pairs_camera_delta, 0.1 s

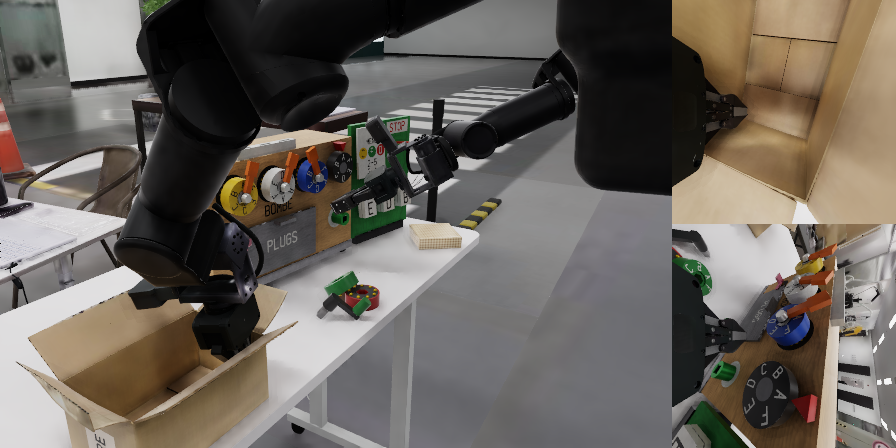R 8 -38 1159, -86 43 28, 13 -34 93, 0. L -123 215 775, 21 90 39, 30 -44 85, 0. Camera 500, 0 -94 -33

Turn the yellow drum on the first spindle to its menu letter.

R: position x=+0 y=+0 z=+0 rotation rx=-0.1 ry=+0.0 rz=+0.0 | L: position x=+4 y=+1 z=+0 rotation rx=-0.1 ry=+0.1 rz=-0.2
